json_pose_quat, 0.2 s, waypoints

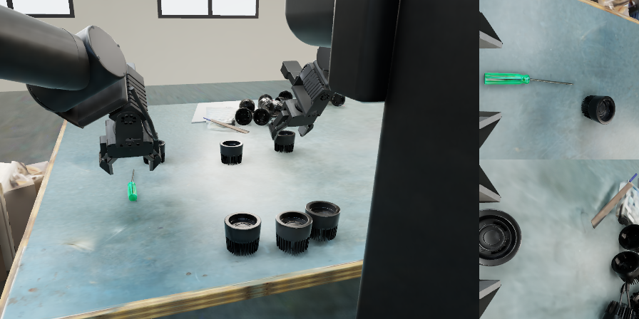R 583 -174 47, 61 5 -79, 9 -100 0, 81. L 365 253 79, 62 0 -78, -1 -100 0, 70. Camera -419 270 371, 90 -28 -34, -29 -96 1
{"right": {"position": [0.583, -0.174, 0.047], "rotation": [0.014, -0.944, -0.045, -0.325], "gripper": 0.081}, "left": {"position": [0.365, 0.253, 0.079], "rotation": [0.000, -0.945, 0.004, -0.328], "gripper": 0.070}}

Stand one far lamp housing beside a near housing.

{"right": {"position": [0.589, -0.171, 0.042], "rotation": [0.014, -0.944, -0.046, -0.325]}, "left": {"rotation": [0.000, -0.944, 0.004, -0.329]}}
